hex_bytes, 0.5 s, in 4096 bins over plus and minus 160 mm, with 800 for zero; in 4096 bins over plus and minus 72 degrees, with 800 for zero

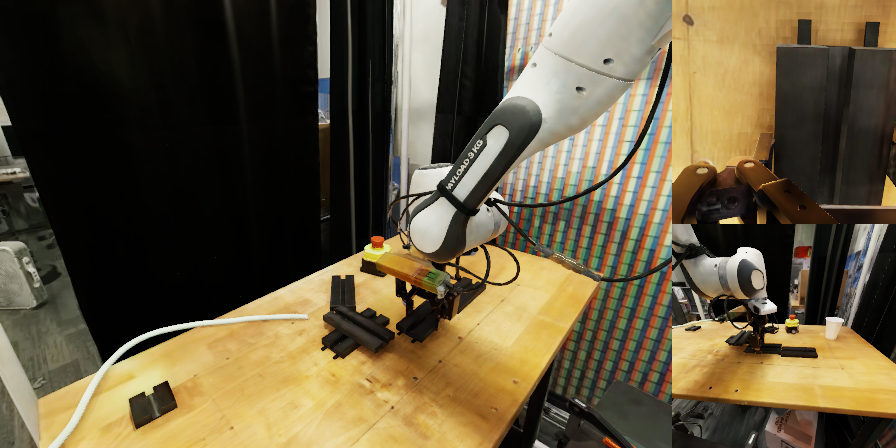R 175 460 607, 0 100 1, -70 -1 71, 64. Camera 477, -1 35 94, 100 4 0

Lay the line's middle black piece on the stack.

C75B3C684800800800B72
